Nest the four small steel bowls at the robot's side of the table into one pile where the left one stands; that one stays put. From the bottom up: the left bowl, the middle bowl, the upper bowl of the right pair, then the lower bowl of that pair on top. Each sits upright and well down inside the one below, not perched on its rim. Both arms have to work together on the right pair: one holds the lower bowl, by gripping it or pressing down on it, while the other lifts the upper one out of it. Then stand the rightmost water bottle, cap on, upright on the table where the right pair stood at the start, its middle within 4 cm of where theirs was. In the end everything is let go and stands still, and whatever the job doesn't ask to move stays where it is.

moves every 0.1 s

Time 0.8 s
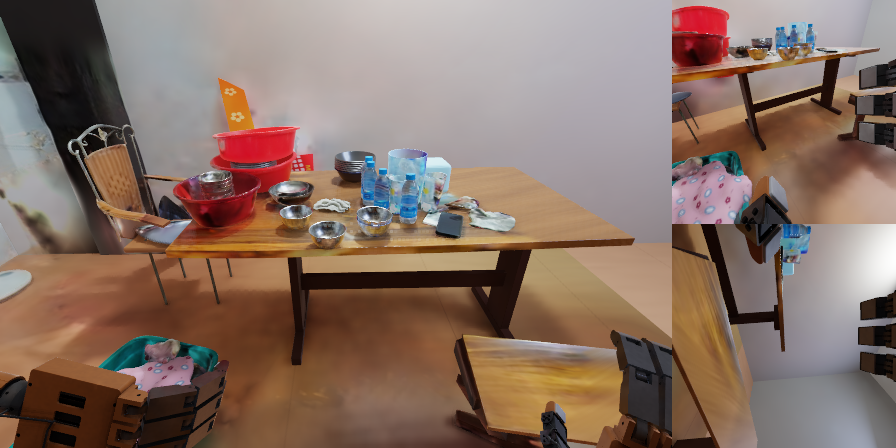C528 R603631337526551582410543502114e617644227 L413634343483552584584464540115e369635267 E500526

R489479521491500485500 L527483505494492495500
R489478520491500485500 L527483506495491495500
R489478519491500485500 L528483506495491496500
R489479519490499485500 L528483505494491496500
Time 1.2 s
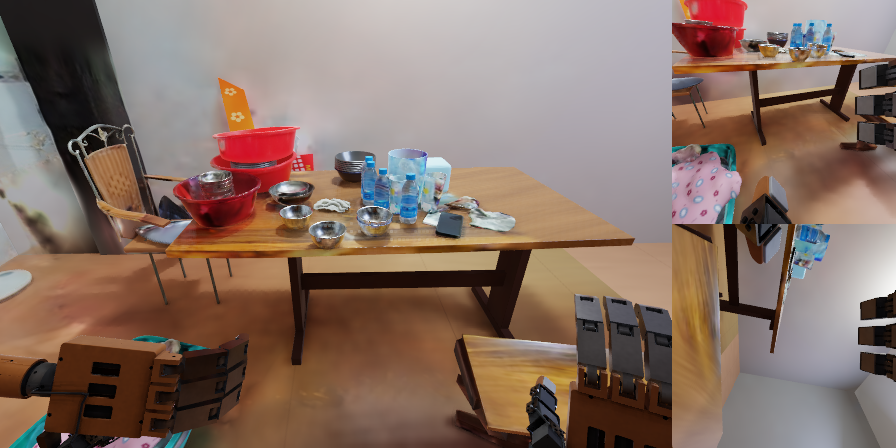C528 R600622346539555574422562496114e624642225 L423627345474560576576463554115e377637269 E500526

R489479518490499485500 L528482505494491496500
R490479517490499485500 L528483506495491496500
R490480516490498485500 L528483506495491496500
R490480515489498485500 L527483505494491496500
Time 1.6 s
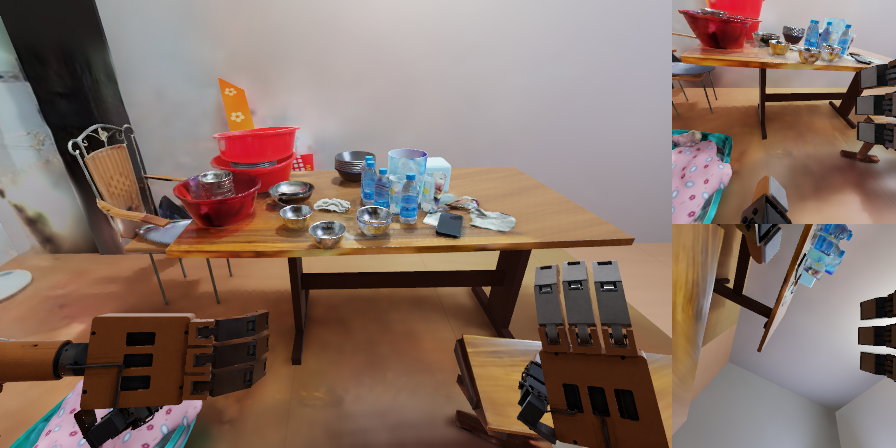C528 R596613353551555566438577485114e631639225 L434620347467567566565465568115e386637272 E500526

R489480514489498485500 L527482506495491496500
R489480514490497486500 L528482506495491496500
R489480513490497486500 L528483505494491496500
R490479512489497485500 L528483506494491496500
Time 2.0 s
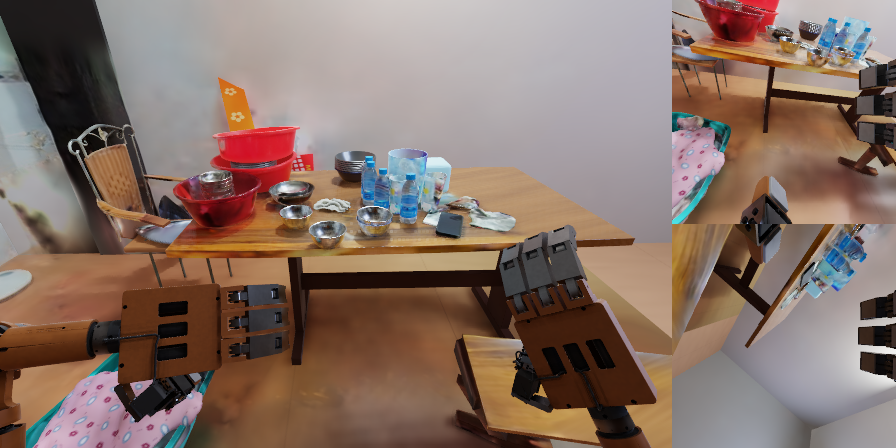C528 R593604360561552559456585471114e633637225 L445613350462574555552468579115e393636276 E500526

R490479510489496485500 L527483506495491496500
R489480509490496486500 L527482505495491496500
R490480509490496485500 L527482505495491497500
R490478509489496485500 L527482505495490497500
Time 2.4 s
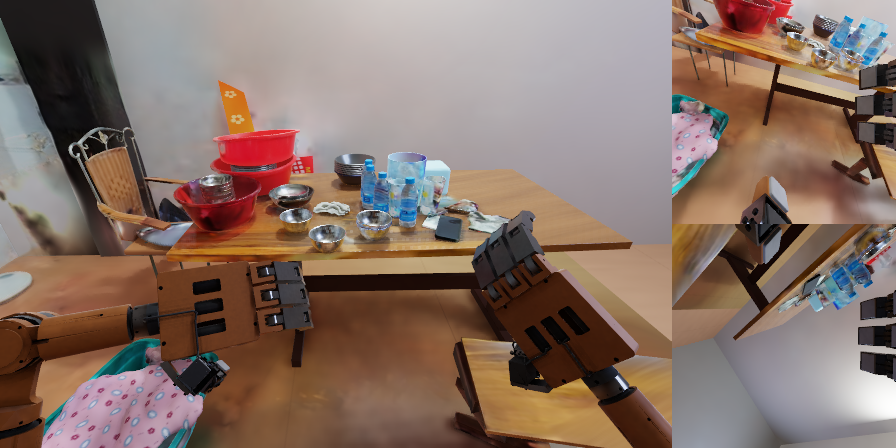C527 R593603365568547556478586455114e638641232 L460613351460581542538473588115e395635277 E500526

R490476507490495485500 L526482505495490497500e417444511
R490477506490495485500e504483531 L525482505496490498500e431440526
R491478506491495484500e556461551 L522483508497490499500e482460526
R495473507492496480500e584423560 L524482508496490498500e526482512
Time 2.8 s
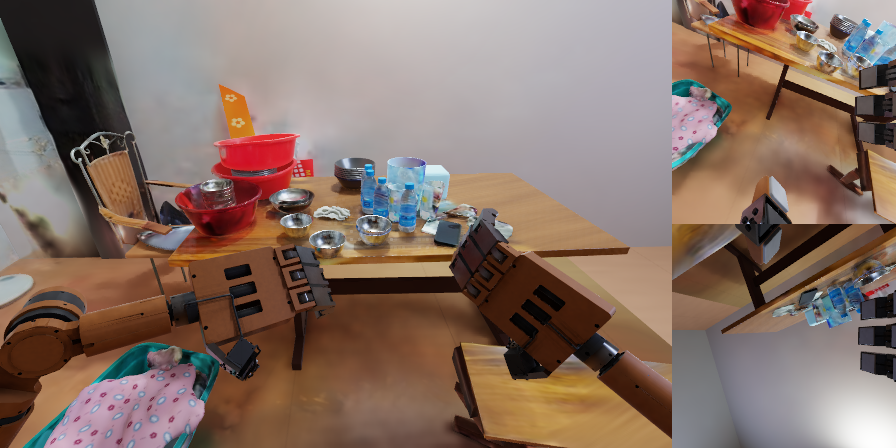C528 R584601369571543556497581442114e643636248 L467611355459586530524478595115e371624287 E500526

R499472510496495480500 L526481506495490496500
R504481505496498485500e548426531 L516489503497495498500
R499486505496498490500e530437523 L517489503496495498500
R497487503498498491500 L513493501496496499500
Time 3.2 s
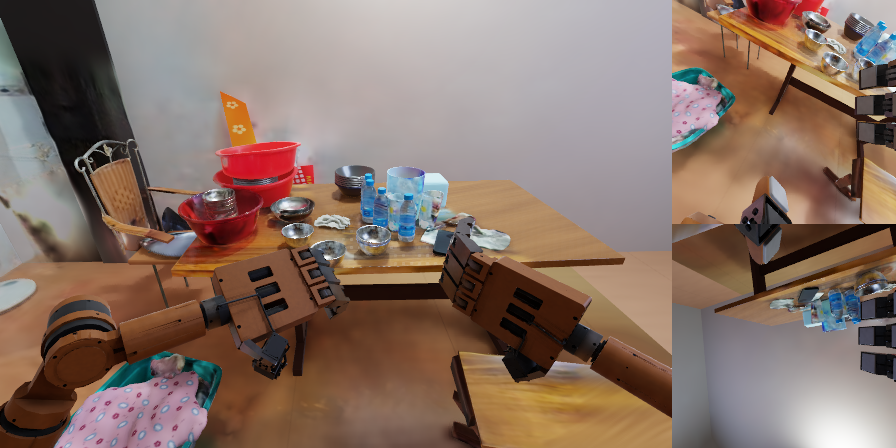C528 R581602365577531556515577438114e657617254 L471614351459589522515483597115e378627282 E500526

R498492498496499496500 L507496499
R495490501496498493500e485491498 L513493501497497499500
R495491499495498493500e481496495 L512494501497497498500
R488491497491495492500 L517489501496495498500
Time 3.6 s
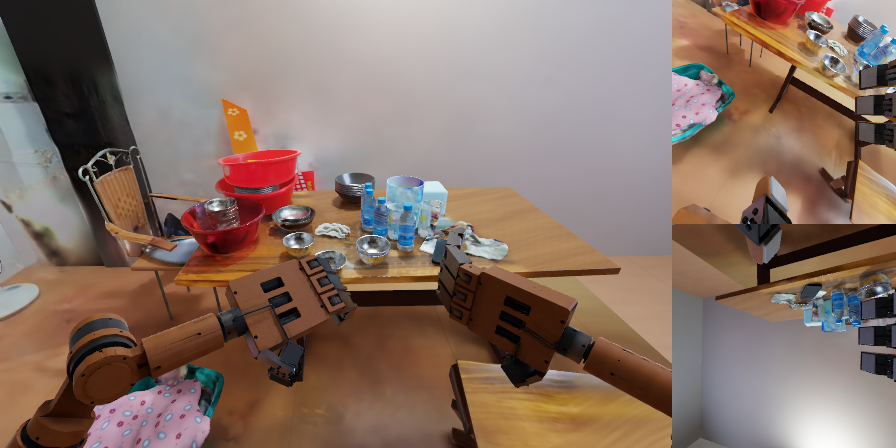C527 R583604373579524556524573435114e654619263 L477618358460590517509485598115e387629284 E500526

R488486499490494487500 L523487502494492497500
R483484498487490485500e432521544 L528483504494491496500
R484492496490491491500e472498535 L517490503496495498500e542501498
R494495498498497497500 L507497500e520501496
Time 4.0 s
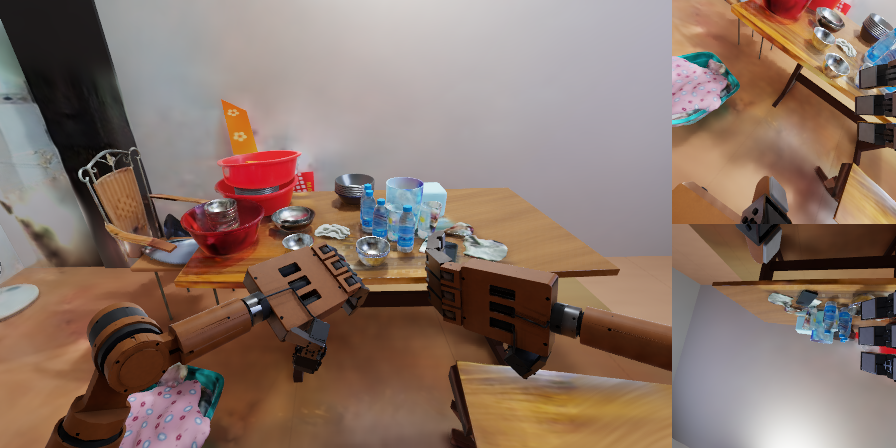C527 R578600374577519561540560431114e634628273 L484615359462592508499491600115e403630284 E500526

L503501498
R499502498 L502501498
R499502499 L502501498
R499501499 L503500498
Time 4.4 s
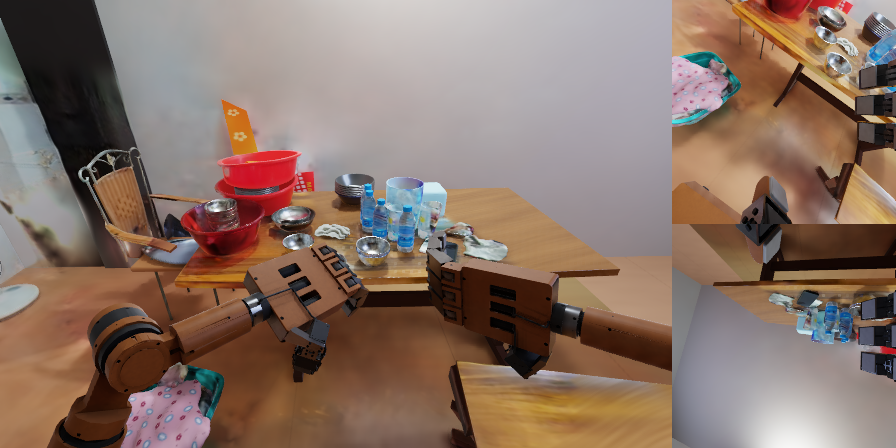C527 R579600374577519560539560430114e634629273 L484615359462592508499491600115e403630284 E500526

L502500499
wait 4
B505499501
B510498502
B514498502
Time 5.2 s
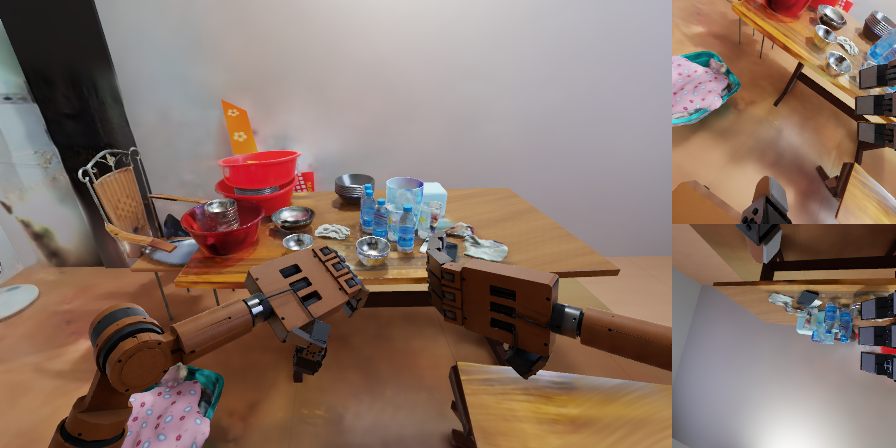C527 R581599372578519560539560430114e636628272 L486614358462592508500492600115e406629283 E500526

B518497502
B519497503
B519496503
B519496503
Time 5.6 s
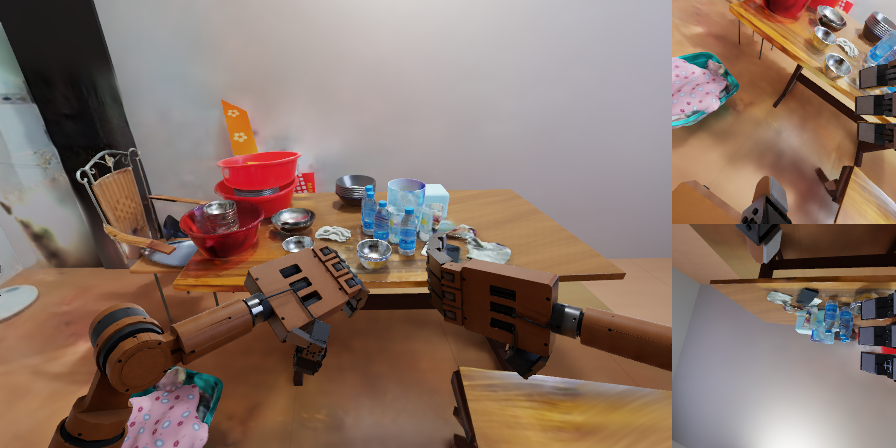C527 R583601372578519559539560430114e638629271 L489616359462592508500492600115e407631284 E500526

B519496503
B519496504
B519496504
B519496504
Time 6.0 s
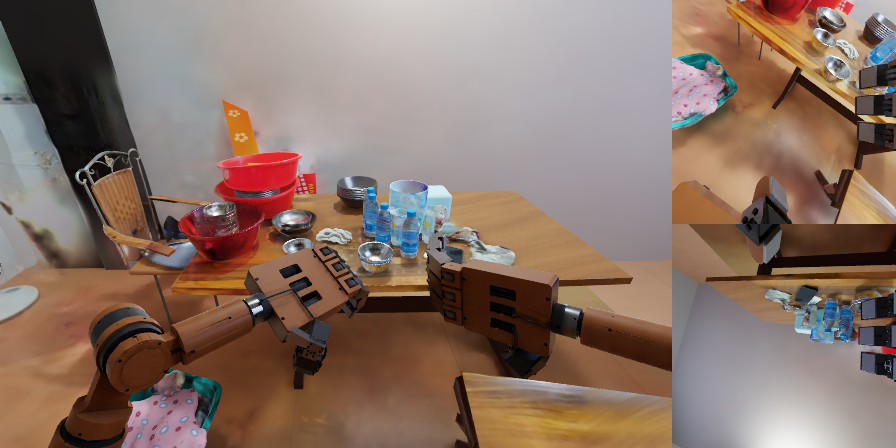C526 R580599375577519561540560431114e636628275 L486615360462592507499492600115e406629285 E500526

B519496504
B519496503
B519496503
B519496503
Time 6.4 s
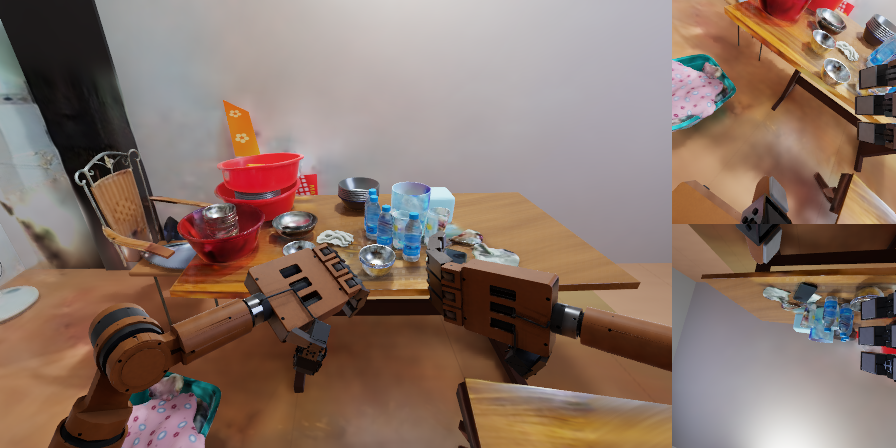C527 R577600372578519560539560430114e632629272 L482615358462592508500492600115e402630283 E500526

B519496504
B520496504
B520496504
B520496504
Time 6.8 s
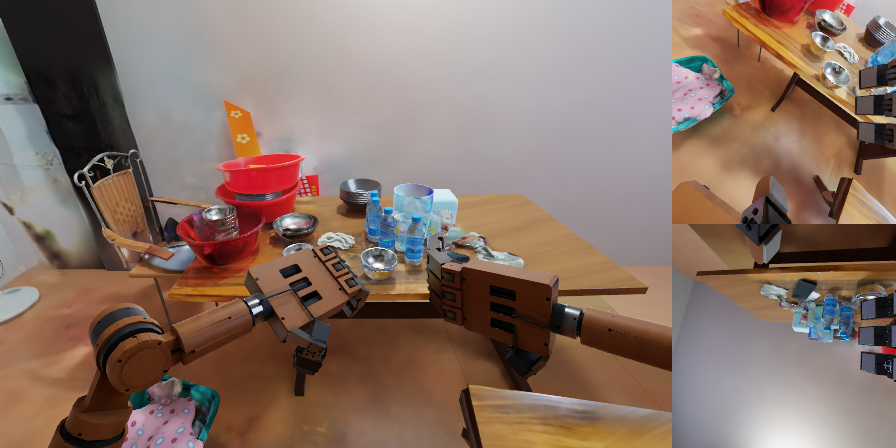C526 R580596377577519561540560430114e635625277 L485612363462592507499492600115e405627287 E500526

B519496504
B519496504
B519495503
B519495503
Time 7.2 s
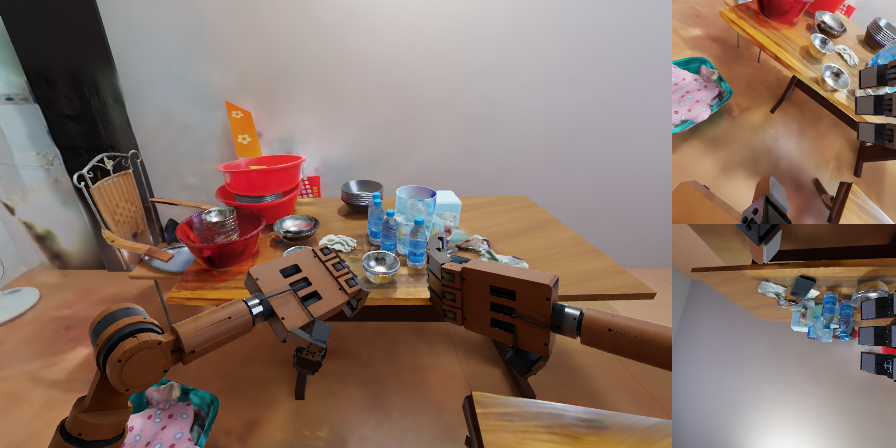C526 R582599373578519560539560430114e637628272 L487614359462592508500492600115e406629284 E500526

B519495503
B519496504
B519496504
B519496504
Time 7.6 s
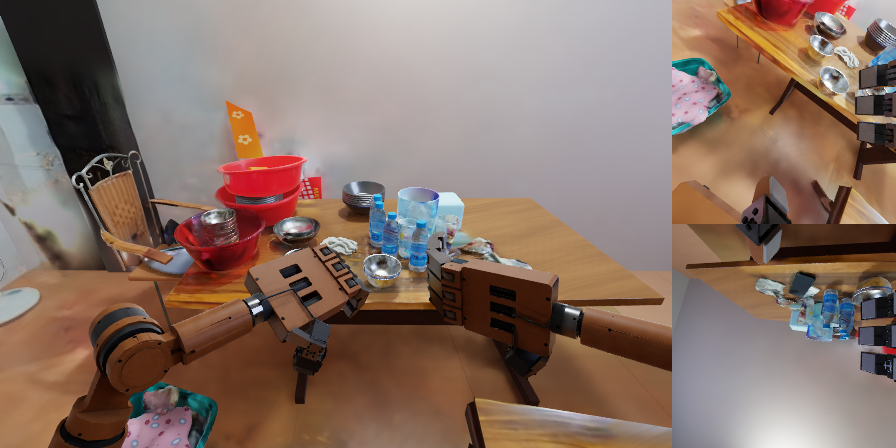C527 R580599371577519560539560430114e635627271 L485614357462592508499492600115e405629282 E500526

B519496504
B519496504
B519496503
B519496503
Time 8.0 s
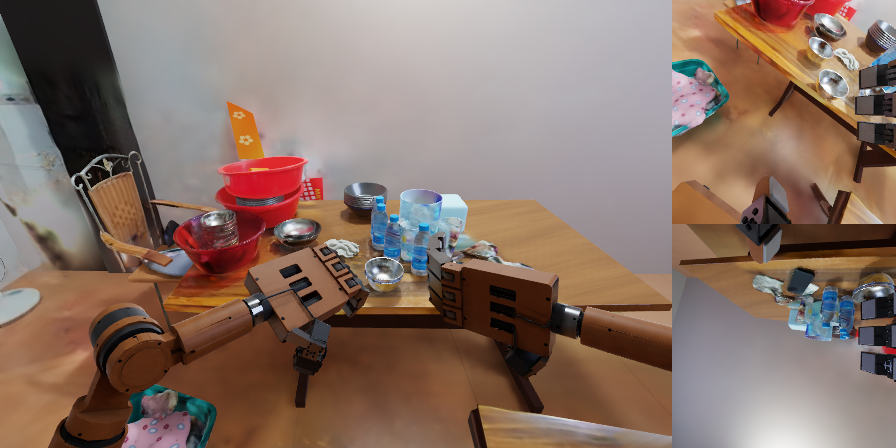C527 R580601374577519561540560431114e636630274 L486617359462592507499492600115e406631283 E500526

B519496503
B519496504
B519496504
B519496504
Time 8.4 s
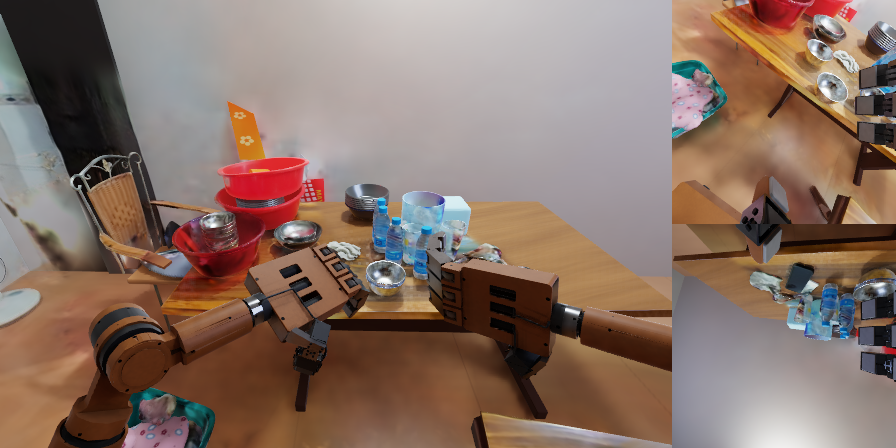C527 R576602373577519561540560431114e632631273 L481618358462592507499492600115e401632282 E500526

B519496504
B519496503
B519496503
B519496504
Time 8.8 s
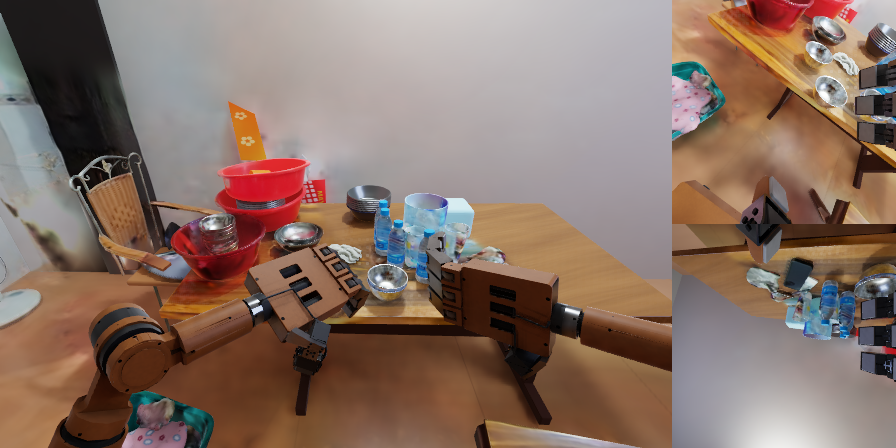C527 R580600372578519560539560430114e635629272 L485615358462592508500492600115e404630283 E500526

B519496504
B519496504
B519496504
B519496504
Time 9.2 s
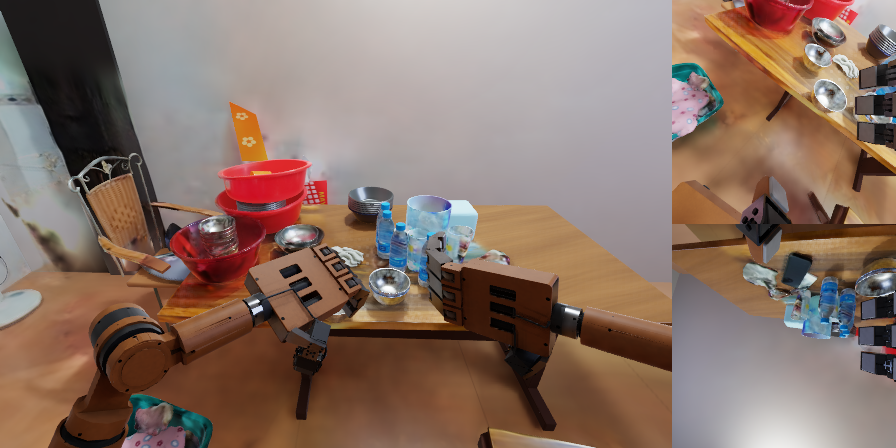C527 R580599375578519560539560430114e636628275 L486615361462592508500492600115e405629286 E500526

B519496503
B519496503
B519496503
B520496504
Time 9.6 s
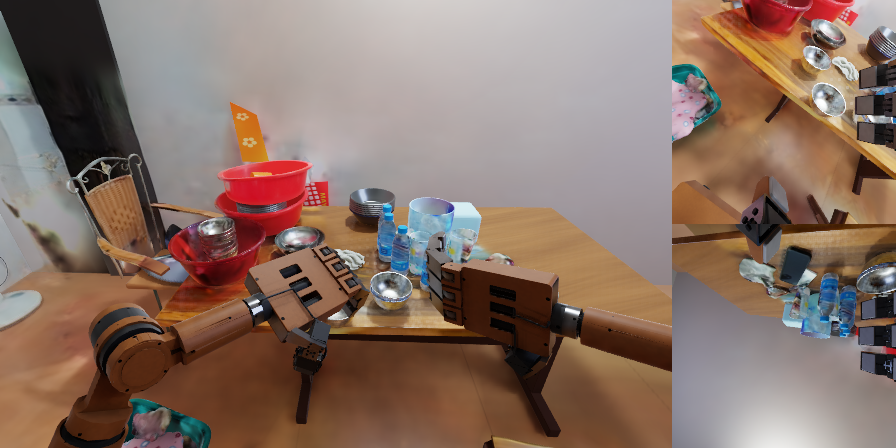C527 R579600373577519561540560431114e635629273 L485615359462592507499492600115e405630283 E500526

B520495504
B520495504
B519495504
B519496503
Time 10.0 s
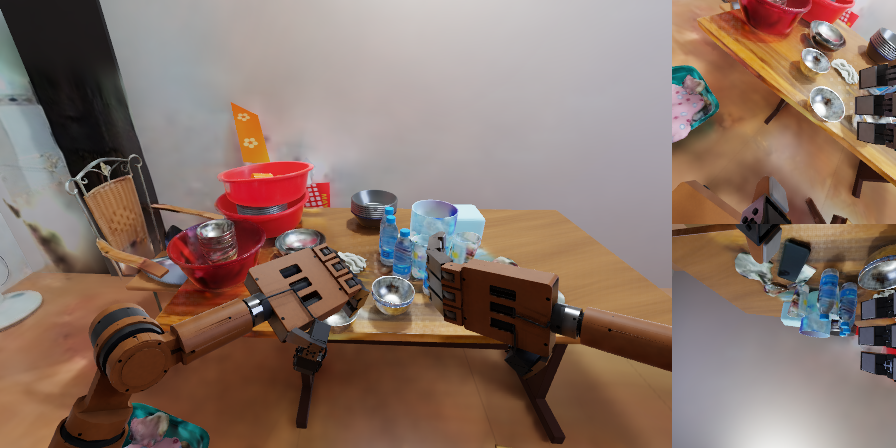C527 R583603375577519561540560431114e639631275 L488618360462592507498492600115e409633283 E500526

B519496503
B519496503
B519496504
B519496504
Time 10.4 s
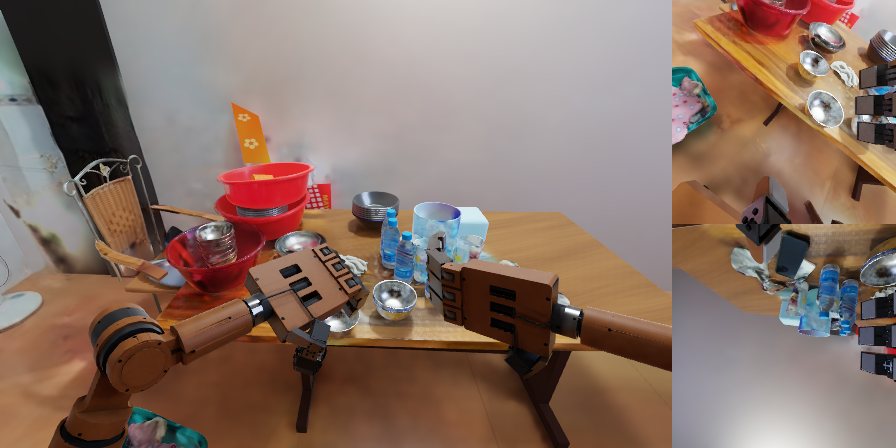C527 R579602374578519560539560430114e634631273 L484618360462592508499492600115e404632284 E500526

B519496504
B519496504
B519496504
B519496504
